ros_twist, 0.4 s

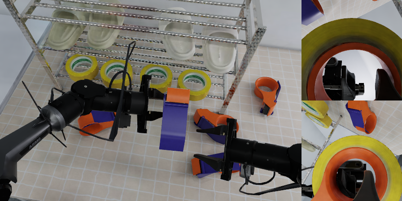R 266 -82 209, 22 87 -44, -86 -4 -50, 56. L 337 13 247, 28 -89 -37, 87 7 49, 29. Camera 13 2 768, 54 10 -84, 18 -98 0

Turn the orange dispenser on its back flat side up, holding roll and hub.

right_twist: {linear: {x: 0.002, y: 0.058, z: 0.000}, angular: {x: 0.03, y: 0.03, z: 0.07}}
right_gripper: {position: 0.057}
left_twist: {linear: {x: -0.001, y: -0.002, z: -0.001}, angular: {x: 0.00, y: 0.01, z: 0.01}}
left_gripper: {position: 0.000}
